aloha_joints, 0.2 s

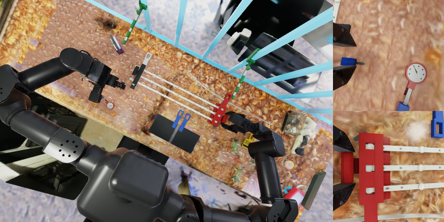R joints 88 -110 -67 -96 -25 10 58, 422 -308 15, -3 35 -94, 100 7 0, 56. L joints -73 91 -87 -117 -26 -51 -56, 265 325 48, -1 -19 -98, -17 97 -18, 35. Camera 295 32 996, -1 -1 -100, 52 -86 0
[-1.278, 1.592, -1.518, -2.042, -0.449, -0.898, -0.976, 0.34, 1.529, -1.922, -1.172, -1.682, -0.444, 0.167, 1.014, 0.54]

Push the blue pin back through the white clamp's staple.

[-1.280, 1.581, -1.516, -2.063, -0.463, -0.887, -1.011, 0.35, 1.529, -1.922, -1.172, -1.682, -0.444, 0.167, 1.014, 0.14]
